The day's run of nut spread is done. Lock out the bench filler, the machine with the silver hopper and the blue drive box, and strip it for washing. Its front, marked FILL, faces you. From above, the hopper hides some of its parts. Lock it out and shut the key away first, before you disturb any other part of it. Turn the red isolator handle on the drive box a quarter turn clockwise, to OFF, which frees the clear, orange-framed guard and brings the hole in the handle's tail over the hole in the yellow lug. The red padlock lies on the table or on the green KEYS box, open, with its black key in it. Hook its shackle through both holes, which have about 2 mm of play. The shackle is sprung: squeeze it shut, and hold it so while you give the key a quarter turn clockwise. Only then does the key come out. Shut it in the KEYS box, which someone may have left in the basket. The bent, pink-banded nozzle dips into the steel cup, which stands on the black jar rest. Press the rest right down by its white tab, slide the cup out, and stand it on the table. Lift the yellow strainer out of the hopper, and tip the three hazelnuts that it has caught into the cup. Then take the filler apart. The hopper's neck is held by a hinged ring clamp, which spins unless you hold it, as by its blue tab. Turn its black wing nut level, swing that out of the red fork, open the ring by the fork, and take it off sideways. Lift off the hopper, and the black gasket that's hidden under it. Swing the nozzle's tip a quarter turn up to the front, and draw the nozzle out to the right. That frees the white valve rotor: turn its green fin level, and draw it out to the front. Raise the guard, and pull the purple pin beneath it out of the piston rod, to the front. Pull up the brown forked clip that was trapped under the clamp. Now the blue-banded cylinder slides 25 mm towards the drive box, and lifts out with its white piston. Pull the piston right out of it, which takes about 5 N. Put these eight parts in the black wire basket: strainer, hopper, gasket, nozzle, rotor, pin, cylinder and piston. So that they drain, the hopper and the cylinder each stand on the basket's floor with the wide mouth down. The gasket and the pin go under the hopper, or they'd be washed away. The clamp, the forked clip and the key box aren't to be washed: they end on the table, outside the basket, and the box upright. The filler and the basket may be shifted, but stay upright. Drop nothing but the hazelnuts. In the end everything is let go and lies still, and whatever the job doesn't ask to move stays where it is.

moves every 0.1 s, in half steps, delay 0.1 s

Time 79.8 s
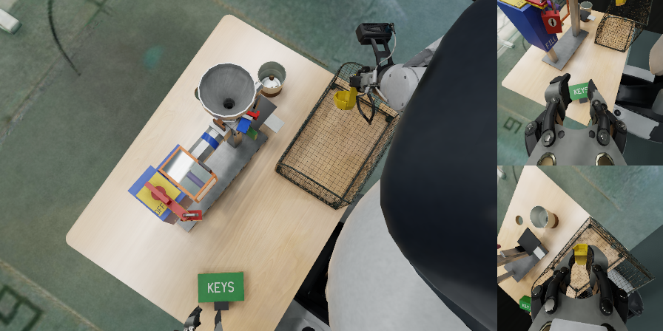C578 R567726351478584549597517514021e639626349 L483714222514547587599500484028e489614134

R525536480530496491490
R524534489532494490490
R529538492530494487490
R527540493526496489490
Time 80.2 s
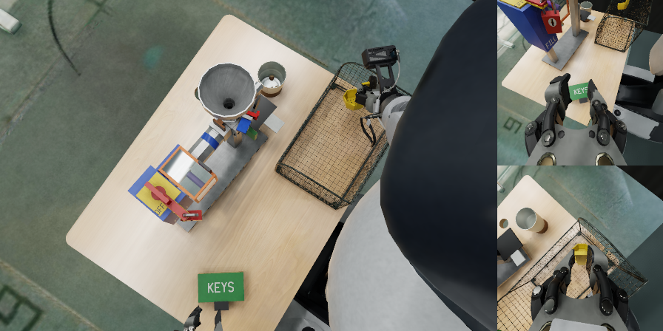C578 R573732350482571568598506520021e644644336 L483714222514547587599500484028e489614134

R517544496515498494490
R507544493
R499534498
R499526498
